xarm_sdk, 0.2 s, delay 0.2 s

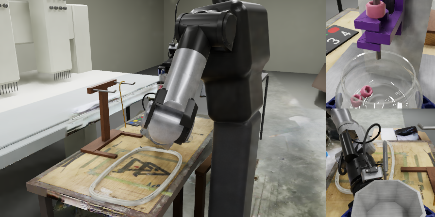R 306 -110 243, -19 96 -21, 98 19 0, 58. L 290 -38 35, 48 -85 -21, -87 -49 0, 72. Camera -344 993 497, 49 -82 -30, -86 -52 0
right.set_servo_cartesian([306.3, -110.1, 243.3, 178.9, -77.9, 102.2])
right.set_gripper_position(476)
left.set_servo_cartesian([289.9, -37.9, 35.3, 179.7, -77.8, -60.5])
left.set_gripper_position(589)

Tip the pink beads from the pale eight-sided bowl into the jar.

right.set_servo_cartesian([304.5, -102.7, 243.0, 179.8, -77.9, 101.3])
right.set_gripper_position(420)
left.set_gripper_position(259)
